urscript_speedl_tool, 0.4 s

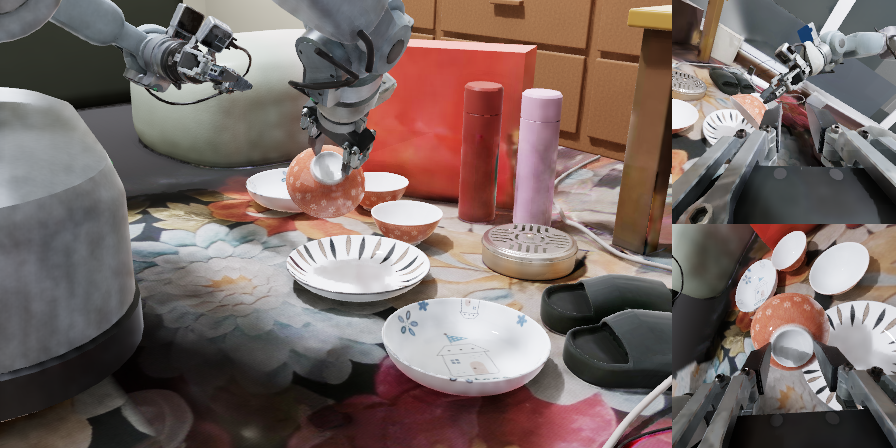R -6 275 946, -8 68 73, 77 51 -39, 45. L -137 190 1065, 62 3 -79, -67 -50 -55, 26. Camera 444, 0 36 93, 100 0 0

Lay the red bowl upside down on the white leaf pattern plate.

speedl(in_tool([-0.020, 0.102, 0.013, -0.83, -0.71, 0.26]), a=5) # right
rq_move(255) # right
speedl(in_tool([0.002, -0.002, -0.004, 0.00, 0.00, 0.00]), a=5) # left
rq_move(188) # left
